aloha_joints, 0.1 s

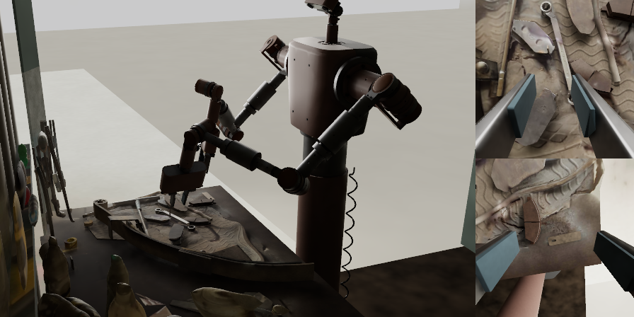R joints 133 -83 -117 -105 23 129 42, 395 -216 133, 21 -2 -98, -11 -99 0, 75. L joints -133 -96 143 -73 -43 80 28, 551 4 106, 7 -43 -90, -99 -12 -2, 33. Camera 956 1670 880, -33 -88 -34, -94 35 0
[-2.320, -1.672, 2.504, -1.277, -0.742, 1.400, 0.491, 0.43, 2.325, -1.455, -2.042, -1.836, 0.407, 2.256, 0.726, 0.96]

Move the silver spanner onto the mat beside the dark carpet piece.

[-2.208, -1.682, 2.526, -1.409, -0.584, 1.333, 0.225, 0.31, 2.325, -1.455, -2.042, -1.836, 0.407, 2.256, 0.726, 0.97]
